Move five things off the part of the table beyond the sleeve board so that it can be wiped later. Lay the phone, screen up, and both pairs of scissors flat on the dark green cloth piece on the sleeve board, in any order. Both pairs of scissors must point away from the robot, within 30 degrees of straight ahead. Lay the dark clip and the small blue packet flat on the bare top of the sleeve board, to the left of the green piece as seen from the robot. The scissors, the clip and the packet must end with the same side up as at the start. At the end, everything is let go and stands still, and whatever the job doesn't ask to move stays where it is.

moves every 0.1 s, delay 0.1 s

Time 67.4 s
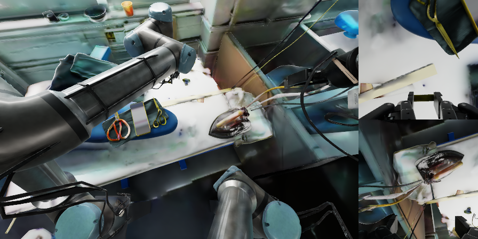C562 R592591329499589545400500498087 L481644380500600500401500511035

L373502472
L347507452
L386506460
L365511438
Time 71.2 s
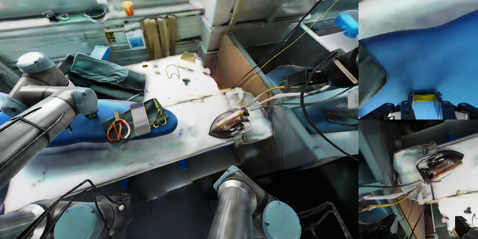C562 R592591329499589545400500498087 L394654334500600500401500513035

L500503500
L500503500
L500503500
L500504500
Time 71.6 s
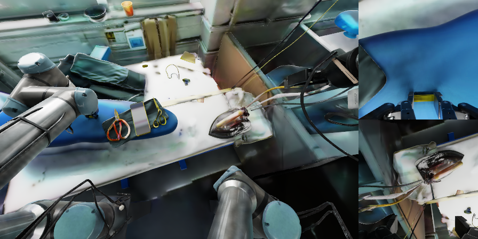C562 R592591329499589545400500498087 L394655334500600500401500513035

L500504500
L500500500
hold
hold
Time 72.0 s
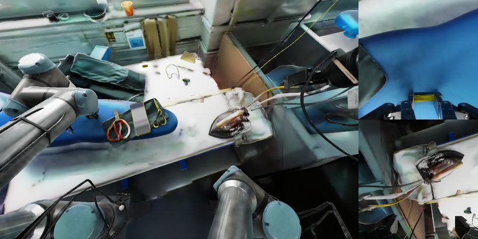C562 R592591329499589545400500498087 L394655334500600501401500513035

L500498499
L500497499
L500496499
L500496499
L500496500
L500496500
L500497501500500500524
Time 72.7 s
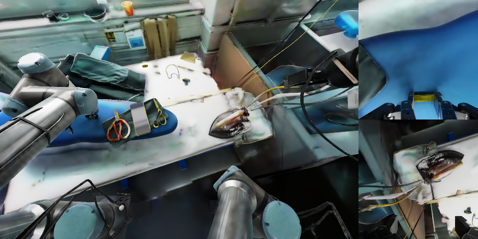C562 R592591329499589545400500498087 L394654334500600500401500513035

L500497500500500500524
L500497501501500500524
L500496500501500500524
L500492500501500500519
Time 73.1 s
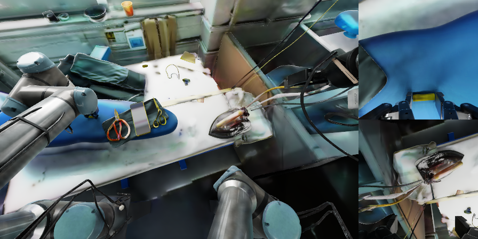C562 R592591329499589545400500498087 L394654334500600500401500513047

L500488500
L500475500
L500464500
L504461503
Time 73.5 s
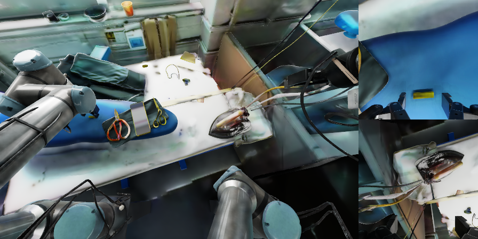C562 R592591329499589545400500498087 L394651334500600501401500513059

L507462505
L510469507
L511476508
L509485506
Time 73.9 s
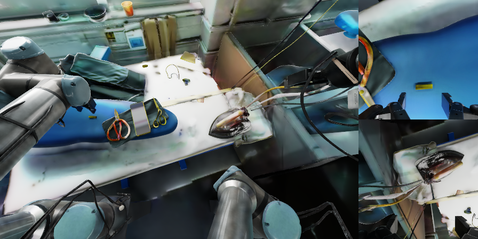C562 R592591329499589545400500498087 L396642335500600501401500513059

L506491504
L504495502
L502498501
hold
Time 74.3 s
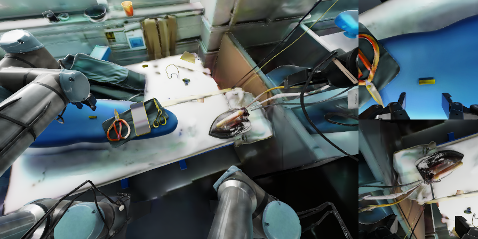C562 R592591329499589545400500498087 L397639336500600501401500513059

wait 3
L502500506
L511499522499497500500
L525498546499495500500
L545498574499491500500
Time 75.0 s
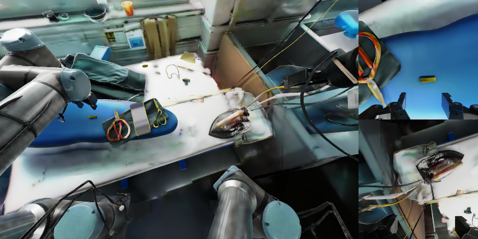C562 R592591329499589545400500498087 L398638338500600501401500512059

L567502602500488500500
L559503586500489500500
L578511601500487500500
L599522613500485500500
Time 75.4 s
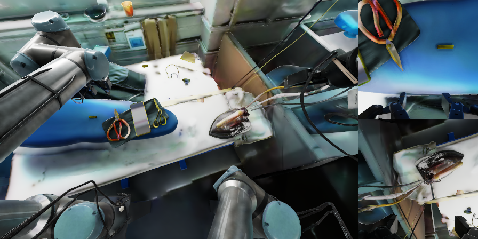C562 R592591329499589545400500498087 L410638358500600500400500504059

L584521592500488500500
L608533602500486500500
L583528574500489500500
L607541582500487500500
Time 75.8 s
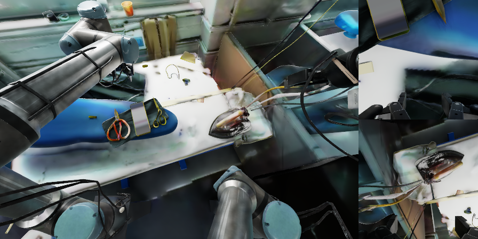C562 R592591329499589545400500498087 L432643383500600500400500493059

L583534560500490500500
L609549568500487500500
L585540550500490500500
L609555555500488500500
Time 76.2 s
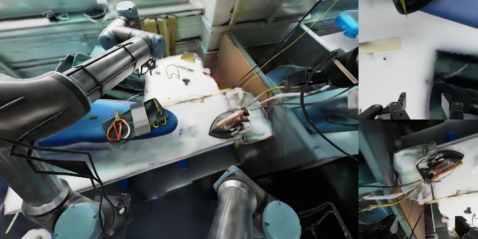C562 R592591329499589545400500498087 L454652400500600500401500483059

L584544539500491500500
L604558540500489500500
L614568536500488500500
L593556527500490500500
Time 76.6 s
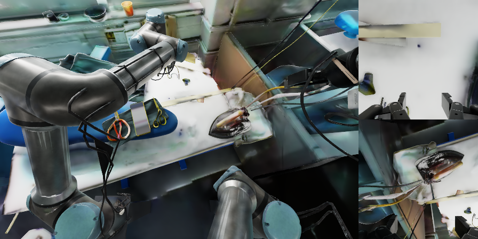C562 R592591329499589545400500498087 L477663412500600500403500474059

L595560522500490500500
L584556515500491500500
L568547510500492500500
L548534506500495500500
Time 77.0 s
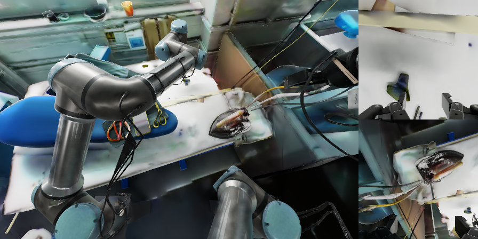C562 R592591329499589545400500498087 L500677418500600500406500466059

L529521504500497500500
L515512502
L507506501
L503504501
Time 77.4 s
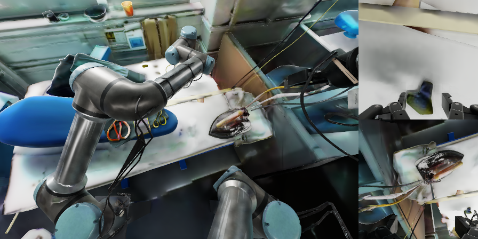C562 R592591329499589545400500498087 L509684419500600500407500463059

L501503500
hold
hold
hold
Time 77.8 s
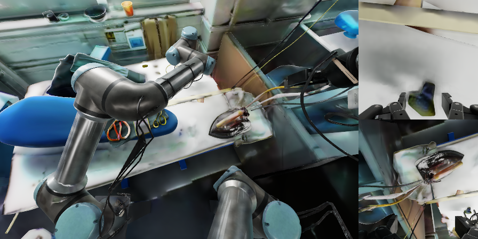C562 R592591329499589545400500498087 L510684419500600500407500463059

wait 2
L499500501
L499500502500499500500
L499501503
L499501504500498500500
L499500504
L499501504500497500500
L499501504
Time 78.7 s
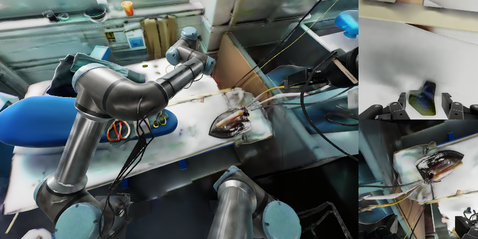C562 R592591329499589545400500498087 L510685420500600500408500462059

L499501504
L499501505
L499500505500498500500
L499500505
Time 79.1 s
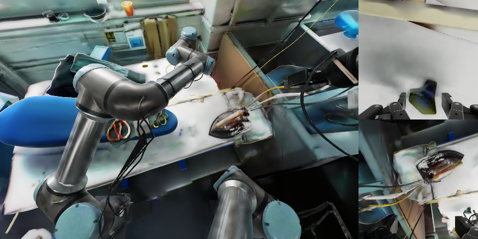C562 R592591329499589545400500498087 L510685421500600500408500460059

L499500504
L499501503
L500502502
L500503501
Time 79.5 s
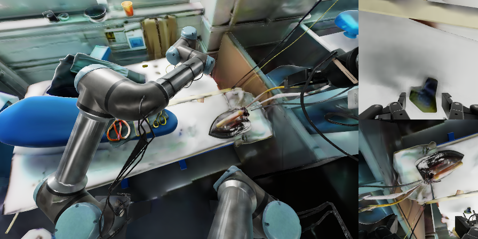C562 R592591329499589545400500498087 L510686422500600500409500459059

L500503501
L500503501
L500503501
L500503501
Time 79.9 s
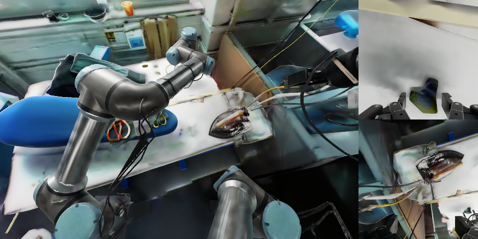C562 R592591329499589545400500498087 L510686422500600500409500459059

L499504501
L499503500
L499503500
hold
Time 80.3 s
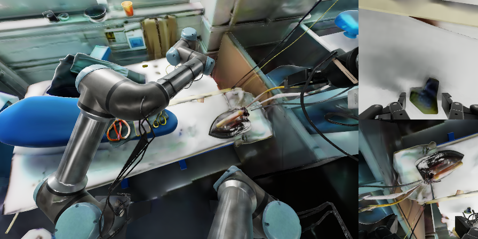C562 R592591329499589545400500498087 L510687422500600500409500459059

hold
hold
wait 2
L500500501500499500460
L500499500500499500460
